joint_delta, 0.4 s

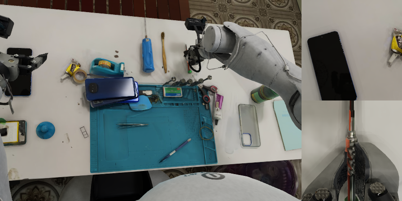R joints -6 -65 -21 -54 19 27 45, 549 -214 13, 21 1 -98, 2 -100 -1, 6. L joints 88 -75 -111 -117 56 -24 -64, 460 343 209, 79 -23 -57, -26 -96 2, 120. Camera 153 196 852, 25 -27 -93, -7 -96 26

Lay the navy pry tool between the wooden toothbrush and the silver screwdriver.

R498498500503500499499518
